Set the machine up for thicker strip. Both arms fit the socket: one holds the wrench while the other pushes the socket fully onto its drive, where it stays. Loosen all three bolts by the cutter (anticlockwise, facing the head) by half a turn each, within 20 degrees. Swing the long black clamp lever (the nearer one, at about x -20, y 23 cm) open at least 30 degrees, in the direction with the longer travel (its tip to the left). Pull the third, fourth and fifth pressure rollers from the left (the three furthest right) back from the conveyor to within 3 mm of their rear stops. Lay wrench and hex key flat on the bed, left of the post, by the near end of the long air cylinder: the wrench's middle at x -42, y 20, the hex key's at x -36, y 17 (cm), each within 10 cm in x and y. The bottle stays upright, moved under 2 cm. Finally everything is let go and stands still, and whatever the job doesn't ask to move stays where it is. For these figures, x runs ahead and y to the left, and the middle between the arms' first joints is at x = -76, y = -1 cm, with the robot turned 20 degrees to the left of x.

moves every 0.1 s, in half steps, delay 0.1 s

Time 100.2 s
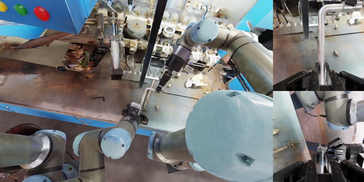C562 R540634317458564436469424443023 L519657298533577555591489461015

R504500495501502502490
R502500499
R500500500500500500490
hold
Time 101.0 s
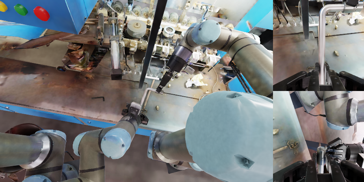C562 R540634317457564437469424443023 L519657298533577555591489461015

R500500500500500500517
R500500500500500500517
R500500500500500500512
hold
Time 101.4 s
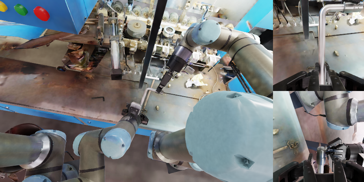C562 R540634317457564437469424443040 L519657298533577555591489461015

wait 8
R507490508
R512482518
R518474524
R518476524
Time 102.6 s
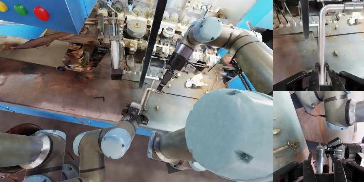C562 R541632319457564437469424443040 L519657298533577555591489461015

R518476524
R518476524
R511484517
R506494506
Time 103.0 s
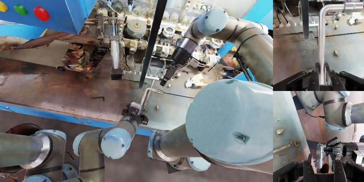C562 R544627323457564437469424443040 L519657298533577555591489461015

hold
hold
R512490500502496504500 L501482511509516516490
R522478502504492507500 L503462521516530534490
R528466505507488510500 L506444531523542547490
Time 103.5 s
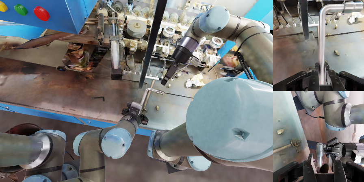C562 R546626324457564437471424442040 L519656299531577556590495456015

R527466508509488509500 L506442531521542548490
R531462511513488507500 L504442532521542548490
R534458511513490507500 L504442532521542548490
R534456509515490506500 L504444532523542547490
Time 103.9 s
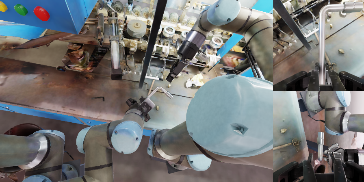C562 R551620325458566437479426436040 L520646304523578559571528436015

R535460506515492506500 L506444531523542547490
R526472493517492502500 L506442531521542548490
R515482482517494502500 L504442532521542548490
R490498469518496499500 L504442532521542548490
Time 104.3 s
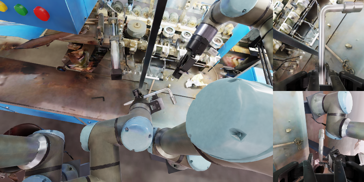C562 R556613325460570442485432428040 L521636310516575564540555426015

R474506464518496499500 L503444530523542547490
R454506470517498498500 L506442531521542548490
R446498480517498498500 L504444532522542549490
R438486495516502496500 L506442531522542549490
